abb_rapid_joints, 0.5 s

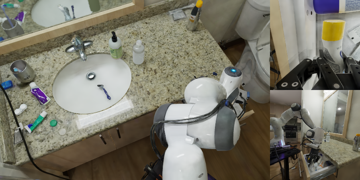R joints -45 50 -36 -108 21 141 28, 63 -589 -101, -26 7 -96, 84 -47 -26, 34. Camera 195 -18 979, 26 -33 -91, -78 -62 0
MoveAbsJ [-44.6,49.5,-35.7,-108.1,21.4,141.3,27.9], vmax, fine, tool0;
g_MoveTo 33.5;

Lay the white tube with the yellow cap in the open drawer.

MoveAbsJ [-44.4,49.2,-35.9,-108.6,21.3,141.3,28.0], vmax, fine, tool0;
g_MoveTo 0.0;
